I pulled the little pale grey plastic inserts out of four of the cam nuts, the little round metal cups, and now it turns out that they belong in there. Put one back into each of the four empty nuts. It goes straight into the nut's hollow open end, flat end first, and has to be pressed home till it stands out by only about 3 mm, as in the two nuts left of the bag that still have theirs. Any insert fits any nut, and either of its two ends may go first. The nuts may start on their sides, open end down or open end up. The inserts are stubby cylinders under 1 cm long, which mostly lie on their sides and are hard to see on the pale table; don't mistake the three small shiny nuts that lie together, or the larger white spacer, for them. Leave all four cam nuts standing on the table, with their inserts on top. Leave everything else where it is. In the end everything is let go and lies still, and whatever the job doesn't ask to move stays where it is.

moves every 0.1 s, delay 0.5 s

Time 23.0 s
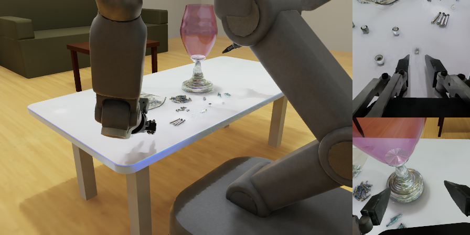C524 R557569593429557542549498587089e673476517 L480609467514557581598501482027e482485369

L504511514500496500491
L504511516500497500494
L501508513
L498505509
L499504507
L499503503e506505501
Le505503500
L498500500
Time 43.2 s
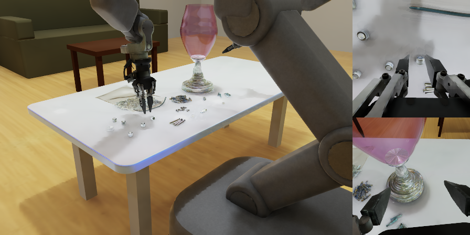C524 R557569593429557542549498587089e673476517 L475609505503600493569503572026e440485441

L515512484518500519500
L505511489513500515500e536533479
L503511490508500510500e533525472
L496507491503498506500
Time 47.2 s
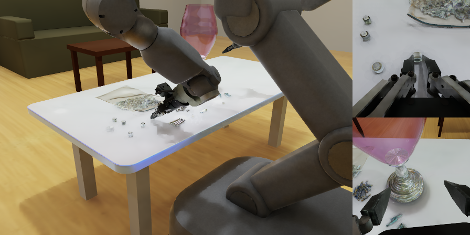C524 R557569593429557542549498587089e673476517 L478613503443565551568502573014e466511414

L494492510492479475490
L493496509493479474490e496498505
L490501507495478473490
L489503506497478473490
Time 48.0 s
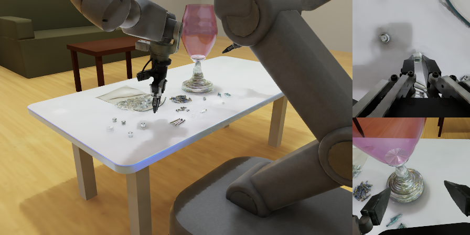C524 R557569593429557542549498587089e673476517 L482608502492600501521501598014e462509417

L495510497502487484490
L495509497502490489490
L498508499501495495490e514511500
L498509499e515513502
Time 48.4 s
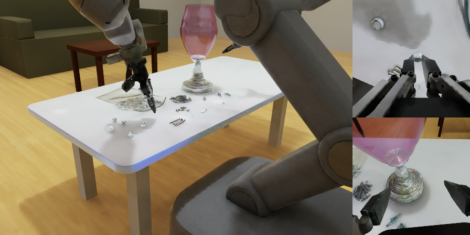C524 R557569593429557542549498587089e673476517 L481609505534594504491499600014e462508415

L502505502
L499504500
L499502500
Le505504501
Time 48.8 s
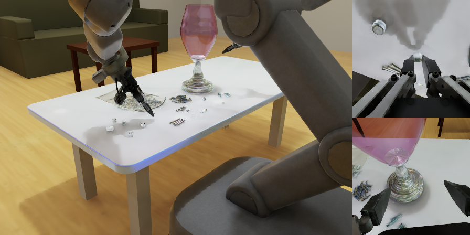C524 R557569593429557542549498587089e673476517 L479612504551585513475500597014e464509414

Le505504500
hold
hold
hold
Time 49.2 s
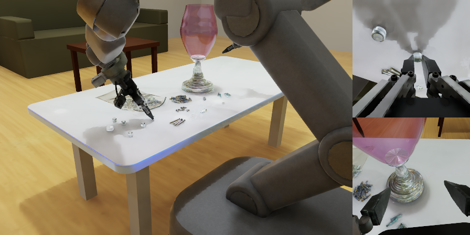C524 R557569593429557542549498587089e673476517 L480614504552585514474500597014e468512414

hold
hold
L500500500500500500514
L500500499500500500514
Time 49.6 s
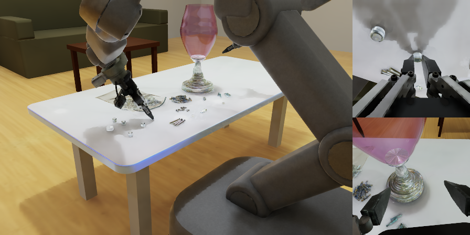C524 R557569593429557542549498587089e673476517 L480614504552585514474500596014e469513414

L500500499500500500511
L500500500500500500504
hold
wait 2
L500493500
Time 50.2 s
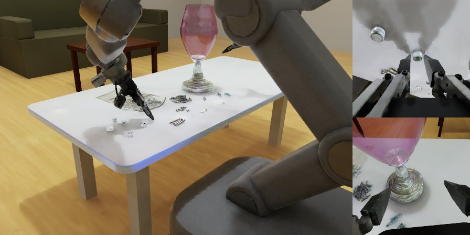C524 R557569593429557542549498587089e673476517 L479614504552585514474500596024e469513414

L500486500
L503486501500492500500
L506490502500484499500e520504476
L523492500501475499500e539508462
L537491502501468499500
L554492498501467498500
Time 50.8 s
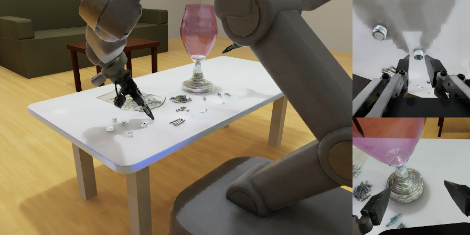C524 R557569593429557542549498587089e673476517 L479613504552585514474500597026e470513413

L559492500501467499500e584505458
L562494499501468499500e601504468
L560494501502466498500
L544497498501469498500
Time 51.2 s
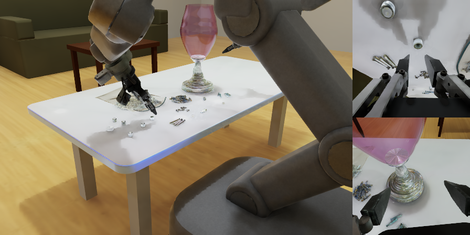C524 R557569593429557542549498587089e673476517 L483609505545585528446500584026e480514403

L534499498501474498500
L515500499500480499500e562488504
L509500498500486499500e545491506
L500499499500492500500
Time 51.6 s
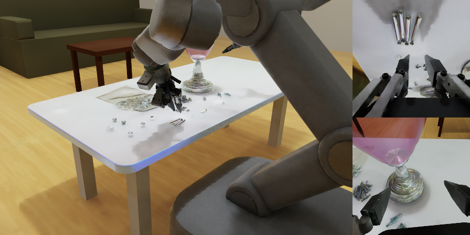C524 R557569593429557542549498587089e673476517 L505608505526584547413499549026e512515388

L501500498
hold
hold
hold
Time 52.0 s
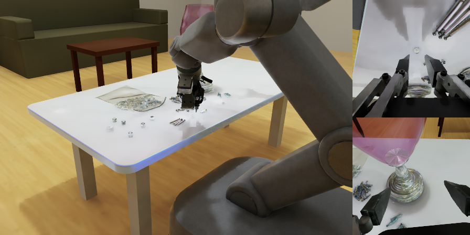C524 R557569593429557542549498587089e673476517 L516608505509583554401500517026e540510385

hold
L501508505500496500492
L503516510500493500492
L505518509500496499494
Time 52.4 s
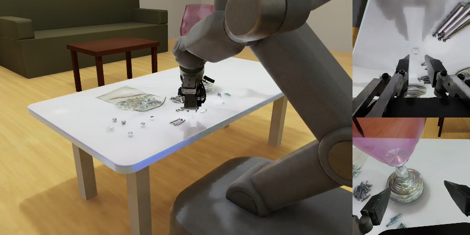C524 R557569593429557542549498587089e673476517 L516608504507583555401500513026e544509386

L503514508
L499510506
L501507505e491505502
L501504503e492503500
L500502500
hold
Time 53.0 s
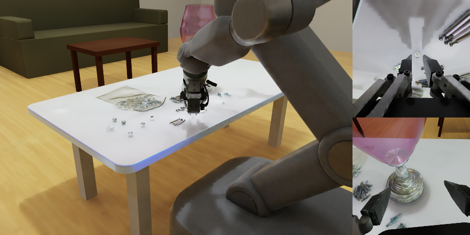C524 R557569593429557542549498587089e673476517 L516613507504583555400500506019e548511390

hold
L500501500499500500482
L500501500499500500482
L500500501500500500490
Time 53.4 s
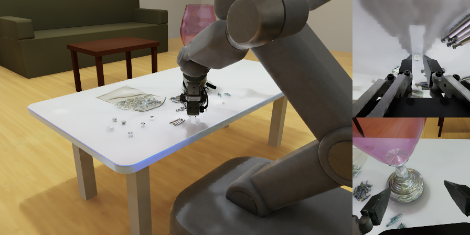C524 R557569593429557542549498587089e673476517 L516615509504583555400500506019e546513391

L501500501500500500494
L501500501500500500494
L500500500500500500494
L500496500
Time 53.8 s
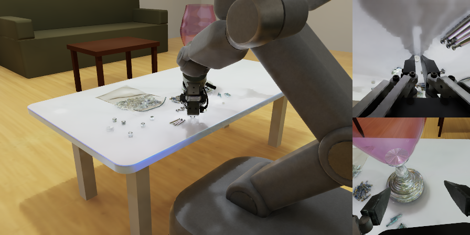C524 R557569593429557542549498587089e673476517 L516615509504584555400500506010e546513391

L500493500
L500490499496508501494
L500490498491516501494
L492487502487525505494
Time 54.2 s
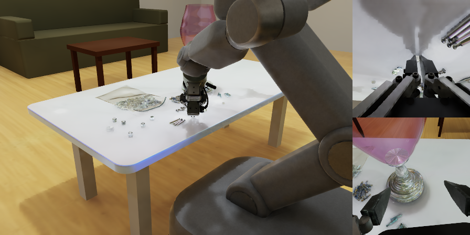C524 R557569593429557542549498587089e673476517 L516615509504584555400501506008e545513391

L489487503484531507494
L485488504485533509494e424522534
L483490503485534511494e437517542
L483494499486533512494
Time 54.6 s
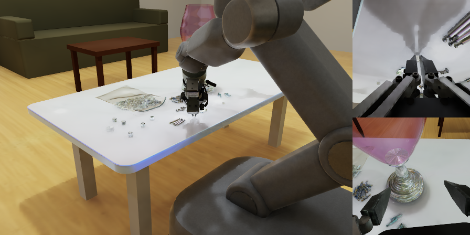C524 R557569593429557542549498587089e673476517 L518614507508587549401501514008e539514391

L479496498487533514494
L477498495488534516494e464503535
L476498496490534517494e426483546
L479499494492533518494
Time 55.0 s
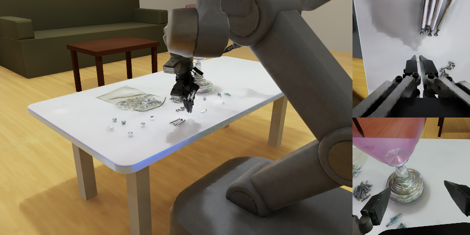C524 R557569593429557542549498587089e673476517 L513610506515597521417501556008e511522400

L465499491494536523500e411456563
L468499490496536522500
L472500491498535521500
L500500500500500500500
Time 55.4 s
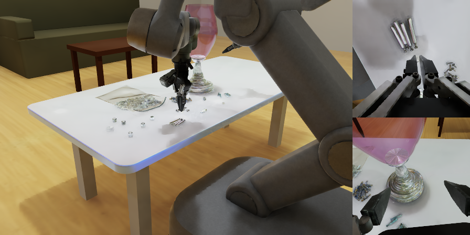C524 R557569593429557542549498587089e673476517 L506608504499600499452501588006e488523417

L500500500500500500500
L491499504501506505500
L499501495499505502500
hold
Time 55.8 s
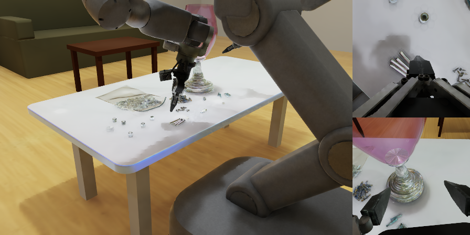C524 R557569593429557542549498587089e673476517 L494608502469595500499500600000e460510437

hold
hold
hold
L501500500500510500526
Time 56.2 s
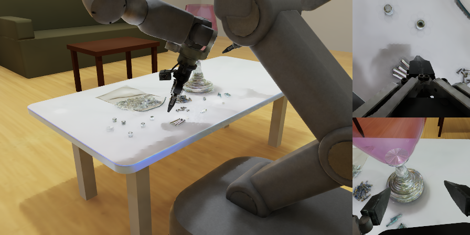C524 R557569593429557542549498587089e673476517 L493608502465594501505500600000e457507441

L502500500499520500526
L507499499499531500522e494494482
L511498500500539500508e491490480
L519500495499541499500
L521498497499542500500
L520497498500542500500
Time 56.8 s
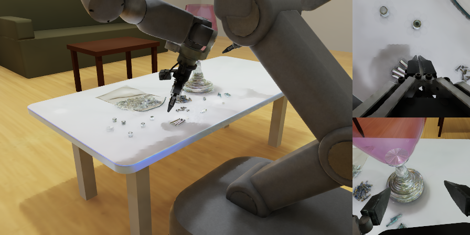C524 R557569593429557542549498587089e673476517 L493607502466594505515500599012e455506440

L521498497500542500500e485480498
L518498496499542501500e486480499
L518499497499542500500
L511499499499537500500
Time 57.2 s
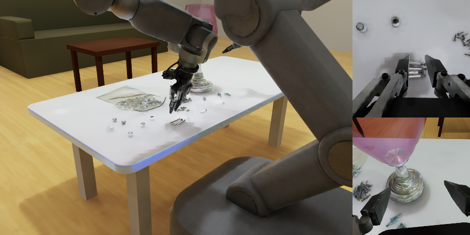C524 R557569593429557542549498587089e673476517 L499607503474594522566500575026e451501435

L504499498499532501500
L501499499500524501500e491484507
L498500499500517501500e495489503
L498502499499508501500
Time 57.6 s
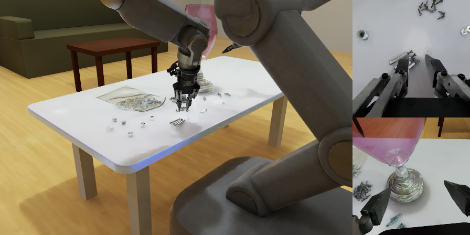C524 R557569593429557542549498587089e673476517 L509606502493594534598500521027e444492436

L497501501
hold
hold
hold
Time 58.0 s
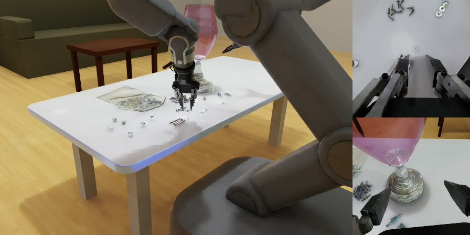C524 R557569593429557542549498587089e673476517 L512606502507594534598500479027e439484441

L500499502494500502500
L500498504488500504500
L502497515485500505500
L502499517482500505500e513500561
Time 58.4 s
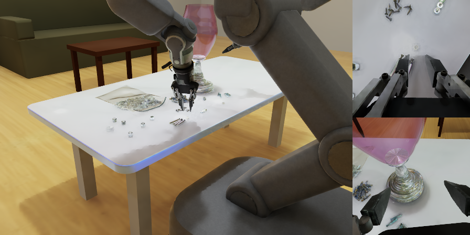C524 R557569593429557542549498587089e673476517 L512606502508594533597500475027e439483442

L501499517486500504500e512493558
L494500514491501505500
L495502504495500503500
L498501504e502496509
Le500496505
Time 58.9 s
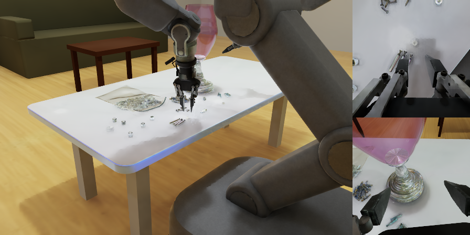C524 R557569593429557542549498587089e673476517 L513606501504599512597499475027e441485452

hold
hold
hold
L500510500
